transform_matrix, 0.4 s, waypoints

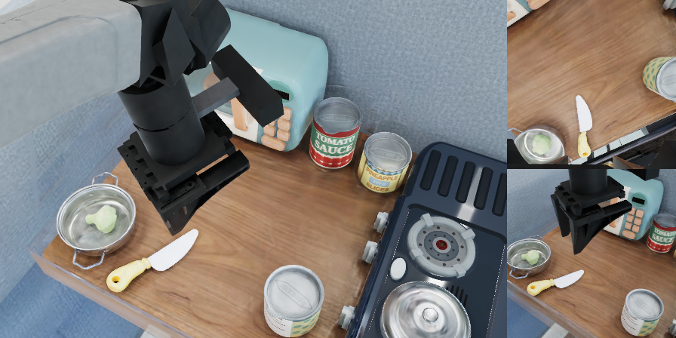R 245 17 125, 12 -9 -99, -48 -88 2, 52. Camera 18 -218 623, 52 28 -81, 47 -88 0
matrix: 0.871 -0.477 0.119 0.245 -0.469 -0.879 -0.089 0.017 0.147 0.022 -0.989 0.125; gripper: 0.052

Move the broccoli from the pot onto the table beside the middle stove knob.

matrix: 0.589 -0.796 0.138 0.236 -0.771 -0.605 -0.198 0.130 0.241 0.010 -0.970 0.103
